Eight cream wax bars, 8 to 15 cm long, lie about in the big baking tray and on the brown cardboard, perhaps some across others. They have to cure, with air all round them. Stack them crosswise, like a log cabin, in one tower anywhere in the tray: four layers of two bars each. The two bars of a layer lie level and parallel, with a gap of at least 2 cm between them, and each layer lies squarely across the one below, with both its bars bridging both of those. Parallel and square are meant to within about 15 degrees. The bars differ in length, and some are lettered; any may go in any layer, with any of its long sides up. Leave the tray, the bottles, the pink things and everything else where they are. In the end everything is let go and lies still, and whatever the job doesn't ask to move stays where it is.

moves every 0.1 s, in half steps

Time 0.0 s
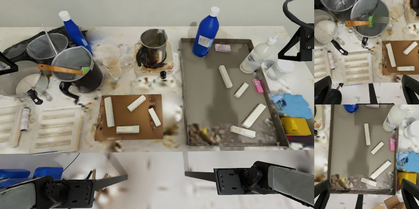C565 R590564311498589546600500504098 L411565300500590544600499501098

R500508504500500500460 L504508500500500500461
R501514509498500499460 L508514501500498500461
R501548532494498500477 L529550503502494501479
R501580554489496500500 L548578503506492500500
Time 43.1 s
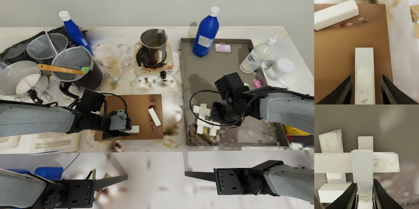C565 R565639297506598519596500473030 L474648286564577501503499400031

R501502496498500499517 L497504503499498502461
L497502501499498502478
L497502501499498502479
L497502501499500502479
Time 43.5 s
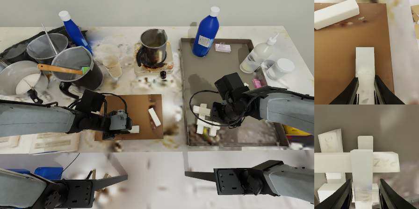C565 R565639296505598518596500473038 L474648286564577501503499400022

R501492498 L497494501
R501484498 L497484501
R500456500 L497444501
R499428504 L499404502
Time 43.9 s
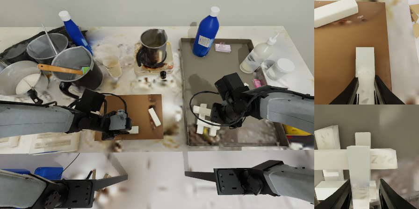C565 R566637295506598516596498473038 L473646286562578500504498400022

R512422526508506501500 L522374509503490499490
R528432539511510500500 L546366513503482497490
R566462562512524496517 L593406510496460499490
R594478585515532493517 L624444513490442498490
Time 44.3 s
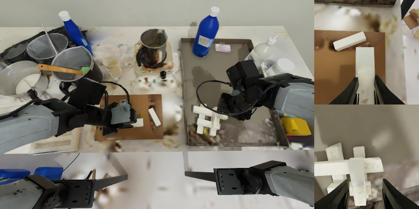C565 R572629301507598519593500464050 L482630287561579507511501401022

R615486613521538491510 L652472528492420499490
R625484633527540487500 L667472555498404495490
R624480646532540482500 L678468579506394490490
R625478648534540479500 L679460586509390486490
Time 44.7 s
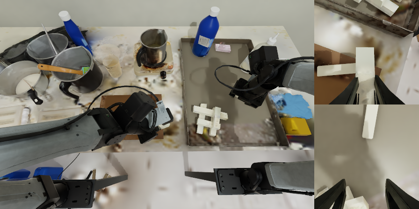C565 R591631317516596522582499443055 L508632287550583522543498410022

R605492628531532482500 L677458585513388483490
R590508607526528482500 L671458578512388485490
R558518573520518486500 L657468566509392488490
R538520553517512489500 L639476555505396493490
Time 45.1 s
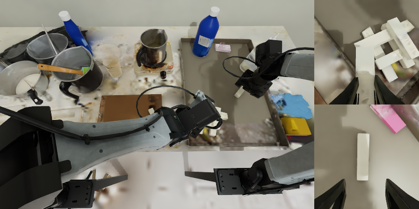C565 R603636329524593526575499434055 L541629296539580547579498439022

R523504541515508493500 L594498545503412497490
R518492532514506492500 L554516531503428503490
R515490523511506494500 L501532520502450507490
R512490520508506495500 L480534514503468510490
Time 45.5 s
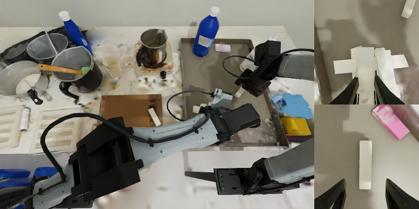C565 R604637332525592529575501433055 L555634300524579556594496466022

R511490515507506494500 L473518509503482508490
R511492515507506494500 L486498508506490502490
R510492512506504496500 L495492509506494500490
R506492513505502498500 L495492507506494500490
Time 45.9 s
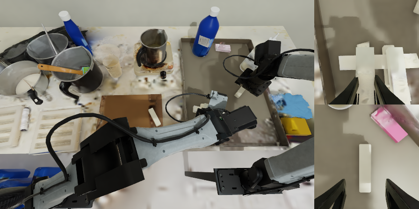C565 R605637333528591530573500432055 L553636300520580557595498470022

R505492510 L497492507506496500490
R503494508 L495492507506496502490
R502496505 L498494506
L499494504
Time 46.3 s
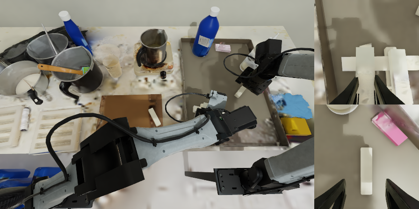C565 R605636334528591531573501432055 L552635301518579559596499472022

L501494503
L504494501
L504496500
L504496500
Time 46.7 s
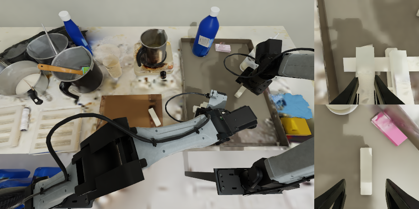C565 R605636334528591531573501432055 L552635301517579559596500472022

L504498500
hold
hold
hold
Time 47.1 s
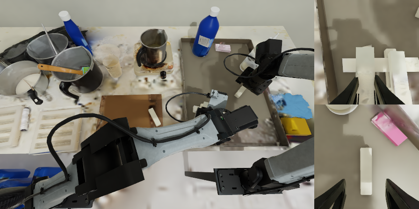C565 R605636334528591531573501432055 L552635301518579559596499472022

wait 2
R500504500 L501504498
R500508500 L501508498
R503528503 L501518498
R506544507500502500500 L500528500500502500490
R510558508 L500528500
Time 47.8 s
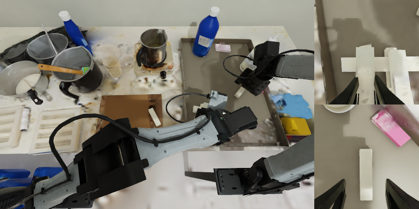C565 R606640335528591531573501431055 L552636301518579559596499472022

R508564507 L500526500
R507548505 L498522499
R502534501 L498518499
R499516497 L496516499
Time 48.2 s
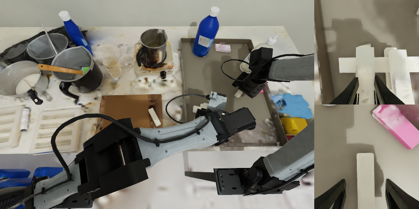C565 R607647337529591531572501430055 L553637301518578559596499472022

R498510495 L496514499
R497510490 L494516498
R496510488 L494512498
R497512486 L498506499
